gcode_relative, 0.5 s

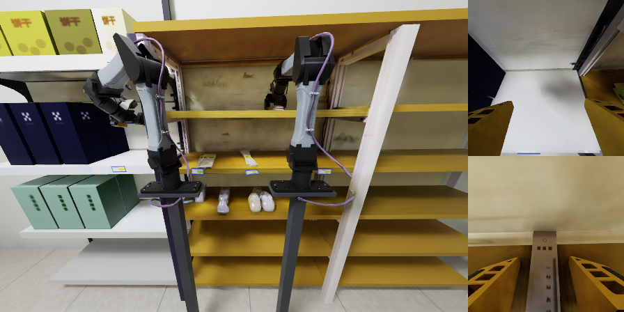R 457 -233 276, 76 0 -65, 0 -100 -1, 64. L 272 511 209, 83 0 -56, 1 -100 1, 93. Camera -445 -4 264, 95 2 -31, 1 -100 -2

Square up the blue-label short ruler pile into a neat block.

T1 G91 G1 X-62.6 Y-0.9 Z4.3 A-0.1 B-1.7 C0.0 S66.4
